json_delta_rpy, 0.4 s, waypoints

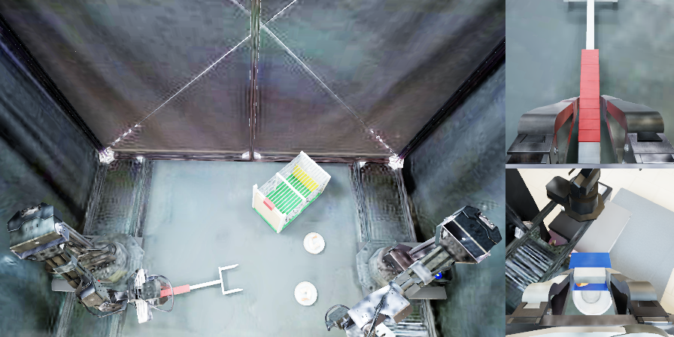R -275 -304 235, -52 -31 -80, -54 84 3, 38. L -86 262 36, 17 -69 -70, -97 -23 0, 19. Camera -175 7 1144, 44 -1 -90, 2 -100 2

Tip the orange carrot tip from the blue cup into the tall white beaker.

{"right": {"position": {"x": -18.8, "y": 2.1, "z": 0.8}, "rotation": {"roll": -2.7, "pitch": 1.8, "yaw": -2.5}, "grip": 0.45}, "left": {"position": {"x": -0.7, "y": 0.1, "z": -0.7}, "rotation": {"roll": 0.1, "pitch": -0.1, "yaw": 0.4}, "grip": 0.00}}
